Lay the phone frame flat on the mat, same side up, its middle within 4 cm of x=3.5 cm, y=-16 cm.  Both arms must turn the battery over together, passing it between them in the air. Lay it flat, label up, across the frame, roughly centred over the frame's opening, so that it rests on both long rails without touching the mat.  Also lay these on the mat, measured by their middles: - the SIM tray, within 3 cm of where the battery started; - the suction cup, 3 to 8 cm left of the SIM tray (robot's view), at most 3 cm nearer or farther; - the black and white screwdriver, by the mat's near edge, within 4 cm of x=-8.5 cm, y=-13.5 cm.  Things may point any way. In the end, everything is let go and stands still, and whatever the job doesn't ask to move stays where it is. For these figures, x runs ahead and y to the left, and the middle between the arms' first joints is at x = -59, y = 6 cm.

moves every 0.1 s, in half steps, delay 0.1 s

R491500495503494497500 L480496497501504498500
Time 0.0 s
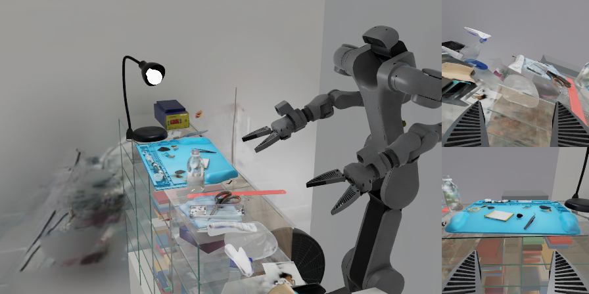C520 R530680750412537470468501595119e688639786 L577678628413534464454471583119e724638699

R482498486507488494500 L460492493503508499500
R473492477508484495500 L435480490502512501500e456604419
R468490473508480495500 L423478488502514501500e436618398
R468490473508480495500 L422476491500516500500
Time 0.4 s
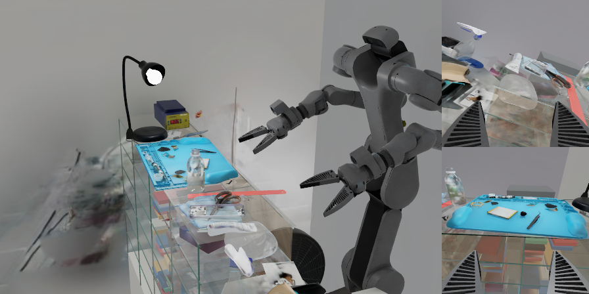C520 R526681748418544464458497591119e677652790 L568677625412537470458470586119e715653688

R466486472508480495492 L423474489502514501500
R466486472511480494492 L421474487502514501500
R463486473511480494500 L418474485502514501500e384574395
R472486478507486498500 L440478490500510500500e427540416
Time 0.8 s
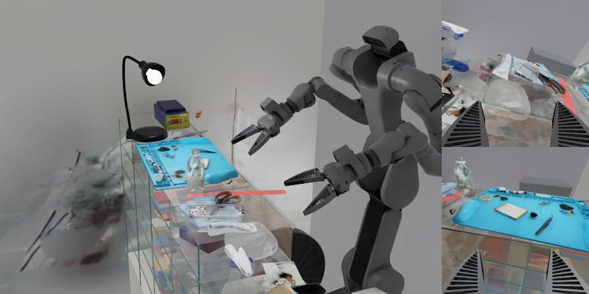C520 R520680743426552457446494584110e654668796 L554674624410539480466467588119e697671672

R470488482508486497500e383530536 L446480485498510499500
R474494479509482493500e364514563 L437484486501512498500
R460490487515480495500 L423478483503514499500
R468492494511488498500 L448486480499508497500e466486399
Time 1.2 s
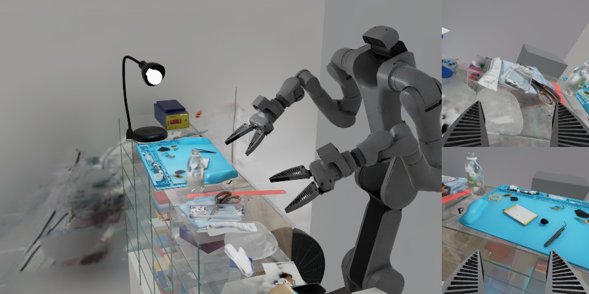C520 R516679738434557450436493577110e630671807 L542672623409540489474466590119e683675654

R467494498514488497492e390448586 L450488479497508497500e462482408
R464494493516482493492e383438575 L437488486498514495500
R455490494515482495500 L425482482498514495500
R465490495509488499500 L447484486497510497500
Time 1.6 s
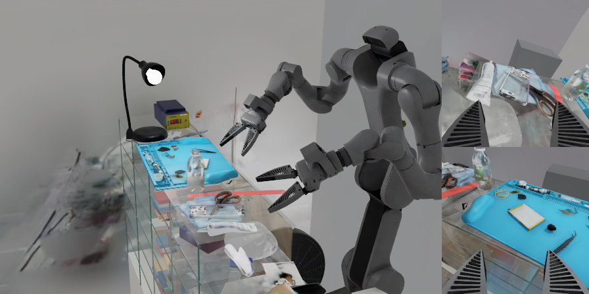C520 R510678736443564449428490569101e608661821 L530670620410544496480467592119e673671634

R473492485510484495500e423434539 L449490489491512490489e454452414
R466494476514476491500e400402547 L437500497486518482489e435426389
R458488488515480495500 L443494480484512485500
R455484483515478495493 L445490481480510486491
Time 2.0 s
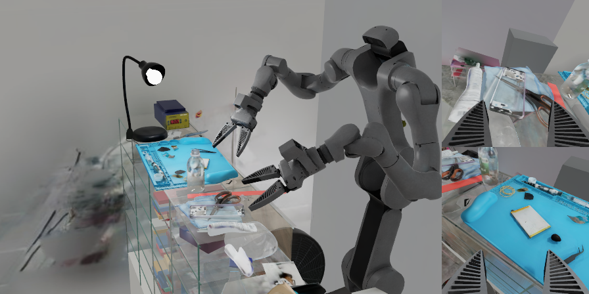C520 R506679732452570447420490559101e593649827 L521671620414551501486474595107e662662619

R452488473517472489493 L443502497476516478491e422400414
R433474479518470492492e387346504 L442496490474516477486e415380414
R419456482519472496500e385414460 L442486471476512480492
R412446477518470498494e379464424 L451482477482508486492
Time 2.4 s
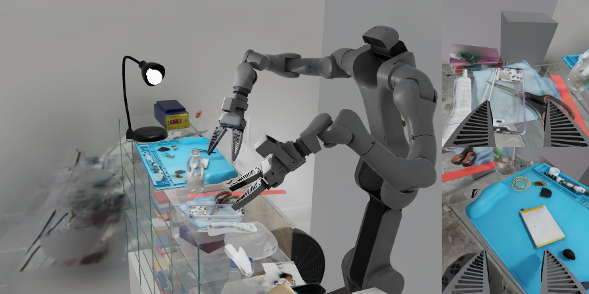C520 R500683727472581449409494540090e573629827 L510675622425566502496491600087e646643604

R419446465517468494500e380476406 L464478482486506492500e452428473
R433444461513472494500e398472416 L479486492491504495500e478442479
R440442462512474496500e412464423 L489484489
R447442465507480498500e434462438 L495488492
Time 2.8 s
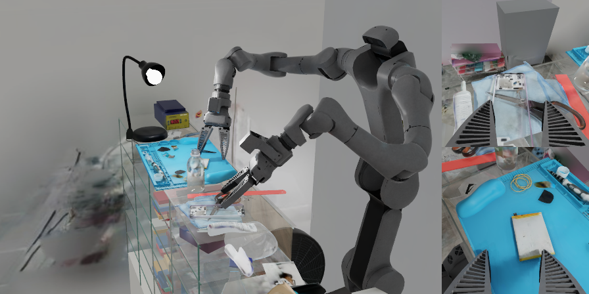C520 R493682724485587453403497526086e560626817 L505674621428570501499498600084e637632600

R459452467502486501500 L499496497e514470486
R472472478502490501500 Le515462482
R482484485503492499500 L497490490
R485488488503492499495
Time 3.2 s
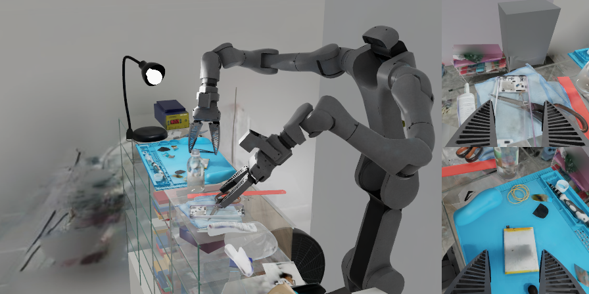C520 R486677719491589456401498516086e551621808 L505673619428569500498498600084e639627597

R487490491503494499495e483470487 L500504504e513466488
R488490491503494499500e485468490 L502504501e517454483
R478478490501494503500 L500492489
R483484489502494501500
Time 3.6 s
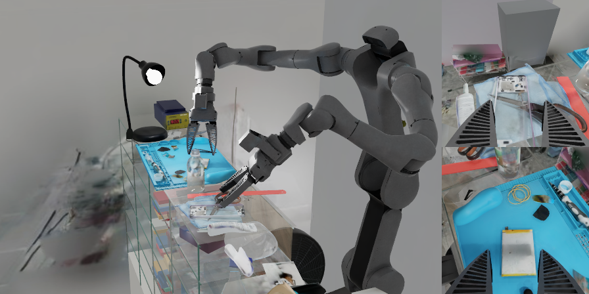C520 R485677718494590458401499512080e549617805 L505673620428569500498499600084e640623596

R491494495 L500504504
R497494497e497482501 L501504503e510468491
Re500484504 Le510470491
R490488498 L499492491
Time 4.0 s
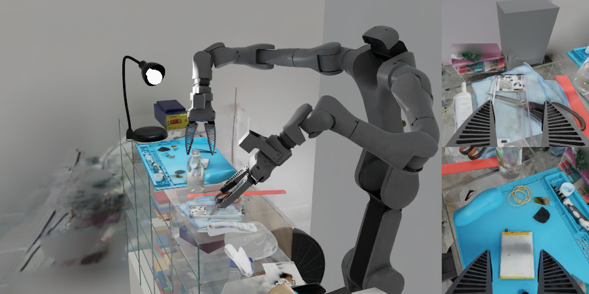C520 R484677717496591459400500510080e547615804 L505674620428570500499498600084e640621595

R494494498
R498496499 L502506505
L501506503
hold
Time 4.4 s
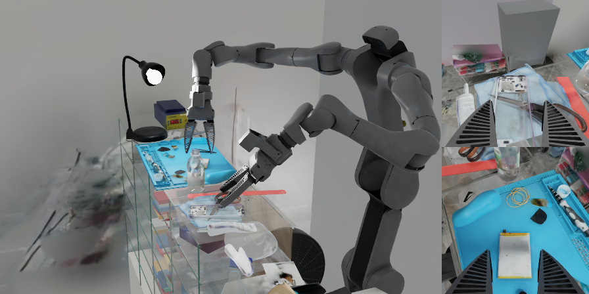C520 R483676717495591458401499510080e547614804 L505673620428569500498498600084e641619595

hold
hold
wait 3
R500514494 L490506498
R502524490 L481512495499502497500
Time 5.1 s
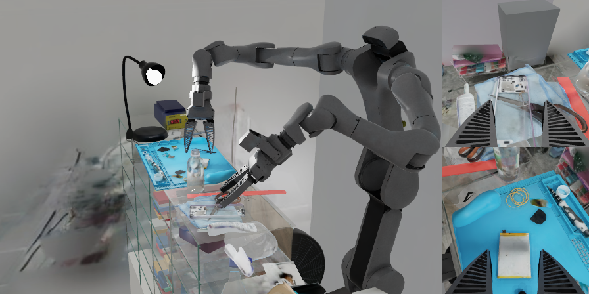C520 R483676717494591458401498510080e547615804 L504674620428570500498498600084e639619595

R504534489 L469518490
R504536489 L464518488497502497500e464482503
R505530493 L467518492e465476502
R503522497e500496504 L465498484498498499500
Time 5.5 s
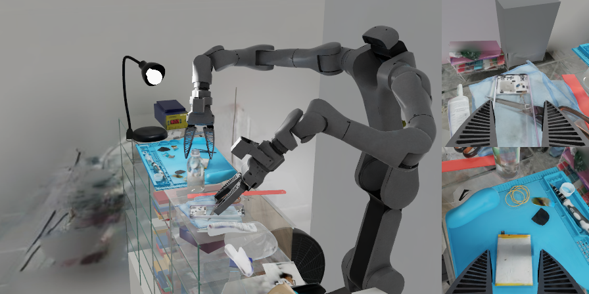C520 R483682715495591458400499510080e547616803 L499679619430572501500499600084e634618596

R503514499e500492504 L479502488
R491500501 L492510499
R496500500 L500512500
R497504501 L500510500e504486495
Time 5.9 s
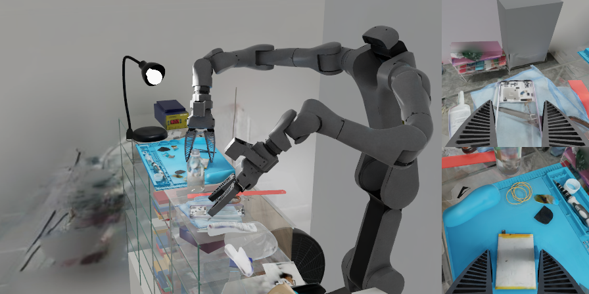C520 R483684715495591458400499510080e547616803 L496680617431572500499499600084e632616596

R500504500 L500508500e504484495
R500506500 L498494495
R502506501499500497473
R502504501499500497473 L501502503
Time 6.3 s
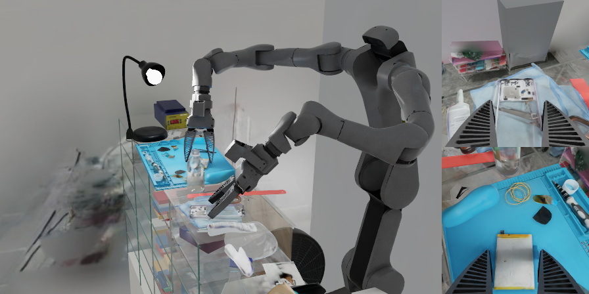C520 R483684715494591458400498510072e547616803 L496681617431572500499499600084e632615596

R504506500501500498490e500490504 L499502502500502500476
R506506500e500490504 L499502502500502500476
R505492504 L500502496497500501489
R505480504 L501502496497500501490e503486497
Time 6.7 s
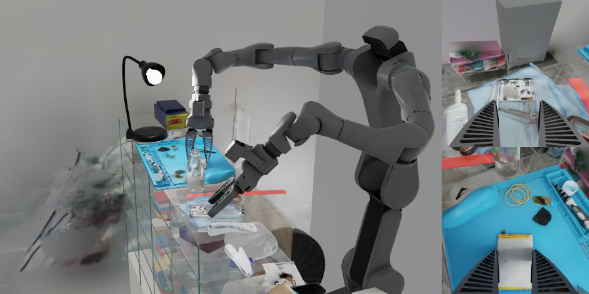C520 R483683715495590458400499510056e547614804 L496681618430572500500499600071e632614596

R503462503 L501490498500500500490e501480496
R499450504 L503474499
R497454503 L501458498
R500500500 L500500500
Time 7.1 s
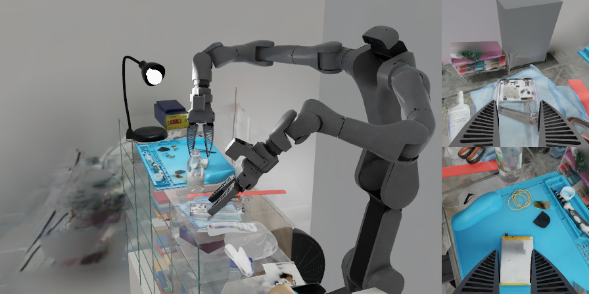C520 R484677715496590458400500509053e546612804 L496679618431572500500499600071e632612595

R500500500 L500500500
L503502503
R499492502 L501492503
L501496503
